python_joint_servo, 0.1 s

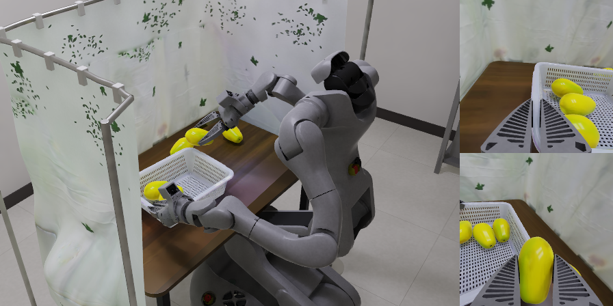R joints -64 -25 -19 -143 -23 -73 57, 515 -14 169, 58 56 -59, 79 -58 21, 66. L joints 117 17 -37 -142 -37 43 -18, 430 344 103, 86 -20 -48, -16 -98 13, 14. Camera -551 1284 1235, 48 -67 -56, -81 -58 0
right.servo_j([-1.112, -0.429, -0.333, -2.491, -0.394, -1.267, 0.998])
right.gripper.move(0.066)
left.servo_j([2.043, 0.305, -0.645, -2.472, -0.637, 0.742, -0.320])
left.gripper.move(0.014)

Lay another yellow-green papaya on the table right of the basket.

right.servo_j([-1.150, -0.452, -0.271, -2.465, -0.393, -1.223, 0.997])
right.gripper.move(0.059)
left.gripper.move(0.007)
